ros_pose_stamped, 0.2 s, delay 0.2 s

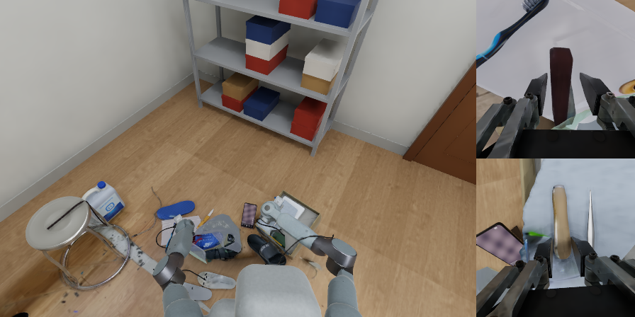R 636 -101 212, 37 -14 -92, -57 -82 -11, 24. L 600 438 14, 32 20 -93, 64 -77 5, 41. Camera -65 63 1548, 65 3 -76, 5 -100 0
right_pose: {position: {x: 0.6363, y: -0.1011, z: 0.2118}, orientation: {x: 0.931, y: -0.304, z: 0.204, w: 0.009}}
right_gripper: {position: 0.0245}
left_pose: {position: {x: 0.5995, y: 0.4378, z: 0.0143}, orientation: {x: -0.921, y: -0.338, z: -0.188, w: 0.041}}
left_gripper: {position: 0.0407}

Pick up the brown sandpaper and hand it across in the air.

right_pose: {position: {x: 0.6362, y: -0.1025, z: 0.2121}, orientation: {x: 0.930, y: -0.304, z: 0.208, w: 0.009}}
right_gripper: {position: 0.0324}
left_pose: {position: {x: 0.5984, y: 0.4396, z: 0.0137}, orientation: {x: -0.920, y: -0.341, z: -0.189, w: 0.041}}
left_gripper: {position: 0.0266}
